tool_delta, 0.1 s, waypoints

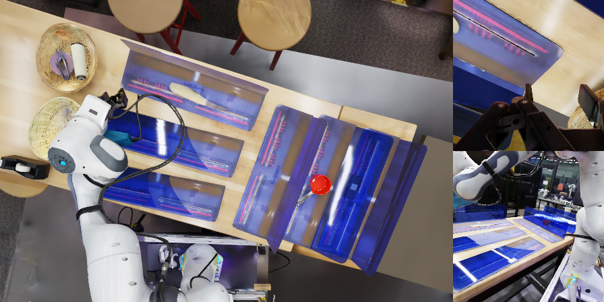R -360 985 28, 6 88 48, -97 15 -16, 53. Camera 1101, 0 99 -16, 100 0 0

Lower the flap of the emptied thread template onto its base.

R528459482496503505499
